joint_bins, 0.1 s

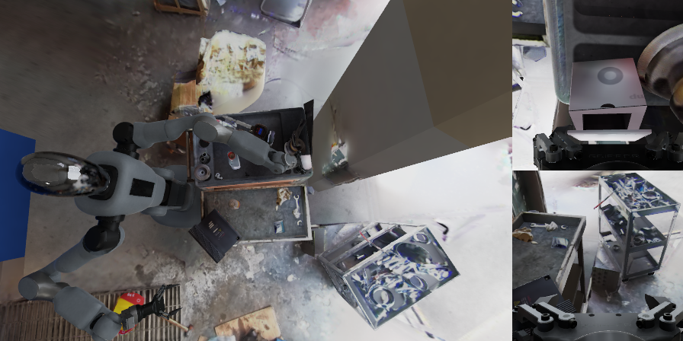R joints -143 49 111 121 54 -31 -48, 298 -473 173, 76 28 -58, 35 -94 0, 102. L joints 148 74 -73 -40 22 -25 39, 838 276 96, 58 24 -78, -31 95 6, 84. Camera 602 -21 1305, -3 17 -98, 99 14 0

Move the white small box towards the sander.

128 128 128 128 128 128 128 255 128 128 128 128 128 128 128 205
